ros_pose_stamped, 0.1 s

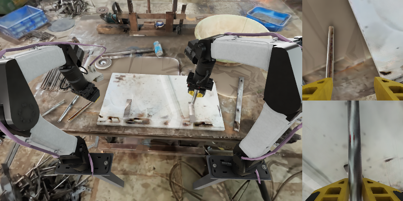R 282 -158 78, -2 0 -100, -36 -93 0, 14. L 255 306 85, 4 -4 -100, -44 -90 2, 46. Camera -124 8 607, 57 4 -82, 3 -100 -3
right_pose: {position: {x: 0.2821, y: -0.1583, z: 0.0778}, orientation: {x: 0.983, y: -0.185, z: -0.009, w: 0.000}}
right_gripper: {position: 0.0138}
left_pose: {position: {x: 0.2552, y: 0.3058, z: 0.0850}, orientation: {x: 0.974, y: -0.223, z: 0.022, w: 0.015}}
left_gripper: {position: 0.0461}

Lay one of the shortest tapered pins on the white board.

right_pose: {position: {x: 0.2806, y: -0.1307, z: 0.0772}, orientation: {x: 0.995, y: -0.096, z: 0.002, w: -0.006}}
right_gripper: {position: 0.0000}
left_pose: {position: {x: 0.2586, y: 0.3241, z: 0.0875}, orientation: {x: 0.965, y: -0.262, z: 0.015, w: 0.008}}
left_gripper: {position: 0.0462}
